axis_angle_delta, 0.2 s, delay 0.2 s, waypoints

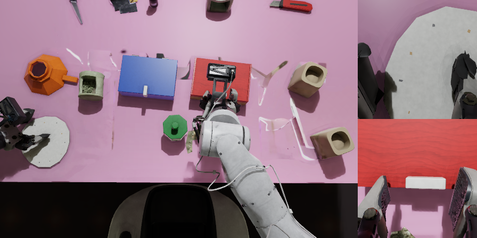R 451 -106 68, 63 -5 -78, -8 -100 0, 61. L 359 419 23, 44 -57 -69, -77 -64 3, 69. Camera 229 3 925, 17 0 -98, 2 -100 0

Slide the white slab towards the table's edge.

right position: 0.3 -2.5 4.6; rotation: 0.33 -0.64 -0.69 1.1; gripper: 7.2
left position: -3.9 -3.0 -0.1; rotation: -0.15 0.75 -0.64 0.9; gripper: 7.0
